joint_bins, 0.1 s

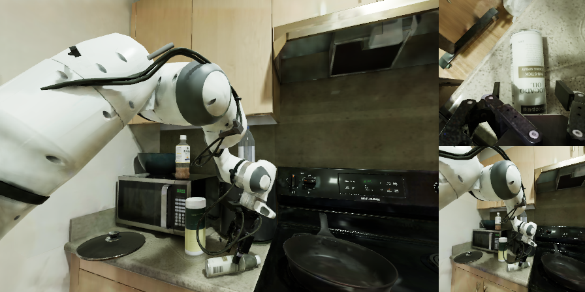R joints -22 40 15 -91 5 109 36, 603 -47 54, -30 30 -91, 73 69 -1, 75. Camera -33 -312 394, 90 44 5, 44 -90 1

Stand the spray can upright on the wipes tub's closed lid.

128 129 128 126 128 130 128 214
